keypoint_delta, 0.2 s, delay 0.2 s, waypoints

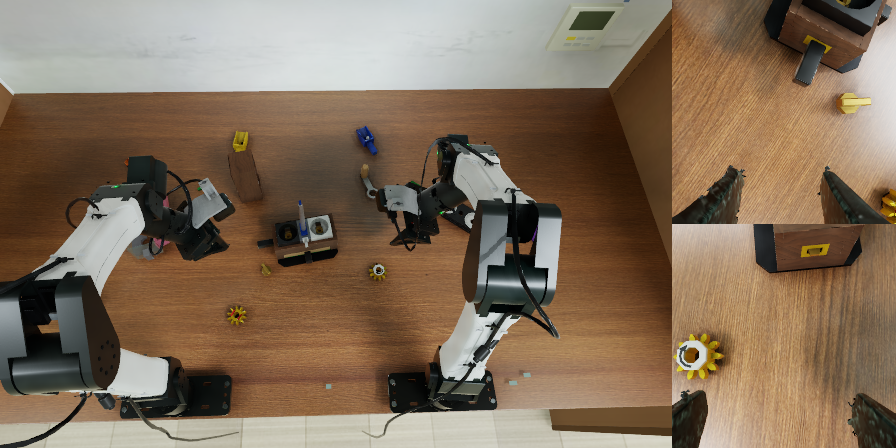R 132 791 370, -58 81 -7, -10 1 100, 73. L -226 777 332, 49 86 15, 56 -17 -81, 41. Camera 878, 1 90 43, 100 -2 0

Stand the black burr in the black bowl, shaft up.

R533495467545528510563532502 L466494485511494508485510492
